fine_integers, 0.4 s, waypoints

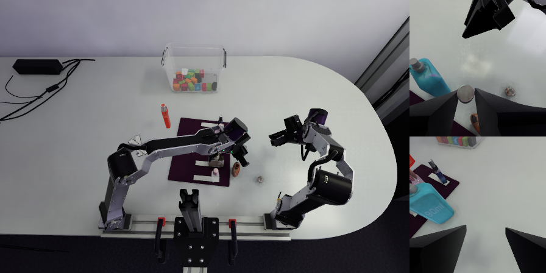R 331 -320 102, 54 35 -77, 45 -89 -9, 51. L 256 -174 124, 30 -56 -77, -89 -46 -2, 20. Camera -135 -35 884, 50 1 -86, 0 -100 -1
33092,-32023,10223,-26789,-5948,-9317,5098,25596,-17380,12431,22846,-13975,8285,2035

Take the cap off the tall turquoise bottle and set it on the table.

33176,-37755,14000,-29501,320,-10821,5014,25549,-24784,4982,24721,-12150,8395,0
